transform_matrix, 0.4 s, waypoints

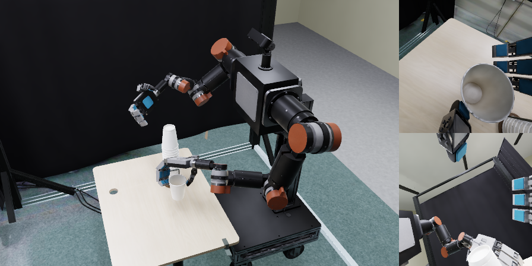R 535 -197 512, -34 81 48, -42 -59 69, 114, tips -100 -43 147, -145 -176 140, -118 -196 137, -90 -214 135. L 477 99 175, 21 39 -90, 91 -42 3, 69, tips -101 55 141, -119 146 144, -85 153 141, -55 163 136. Camera 870 1474 1454, -28 -78 -56, -94 34 0
right matrix: -0.841 -0.417 -0.344 0.535 -0.038 -0.590 0.807 -0.197 -0.539 0.691 0.481 0.512; gripper: 0.114; thumb: -0.100 -0.043 0.147; index: -0.145 -0.176 0.140; middle: -0.118 -0.196 0.137; ring: -0.090 -0.214 0.135
left matrix: 0.370 0.906 0.207 0.477 0.820 -0.423 0.385 0.099 0.437 0.028 -0.899 0.175; gripper: 0.069; thumb: -0.101 0.055 0.141; index: -0.119 0.146 0.144; middle: -0.085 0.153 0.141; ring: -0.055 0.163 0.136

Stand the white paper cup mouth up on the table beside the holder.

right matrix: -0.842 -0.417 -0.342 0.535 -0.039 -0.586 0.809 -0.197 -0.538 0.695 0.477 0.512; gripper: 0.117; thumb: -0.100 -0.044 0.147; index: -0.144 -0.175 0.141; middle: -0.117 -0.195 0.138; ring: -0.090 -0.213 0.135
left matrix: 0.374 0.907 0.196 0.469 0.821 -0.421 0.384 0.090 0.431 0.017 -0.902 0.115; middle: -0.085 0.152 0.141; ring: -0.054 0.162 0.136
